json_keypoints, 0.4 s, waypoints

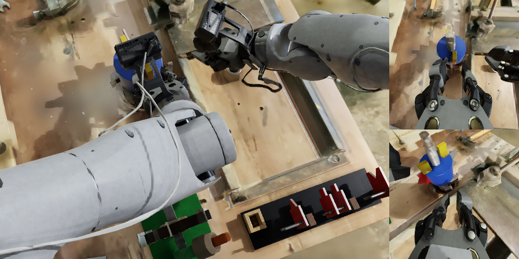R 604 -81 126, 49 71 -50, 82 -57 0, 15. L 549 23 167, 81 9 -58, 12 -99 1, 30. Camera 223 42 798, 30 -9 -95, -29 -96 0
{"right": {"points": [544.9, -165.8, 186.2, 589.5, -70.5, 125.9, 618.5, -90.8, 125.8]}, "left": {"points": [452.6, 12.5, 237.3, 552.4, -1.6, 167.5, 546.5, 48.4, 167.0]}}

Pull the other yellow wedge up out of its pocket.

{"right": {"points": [545.0, -166.0, 186.2, 589.1, -70.3, 125.9, 619.0, -91.1, 125.7]}, "left": {"points": [480.9, 11.6, 217.1, 581.4, 1.0, 147.7, 574.2, 50.3, 147.7]}}
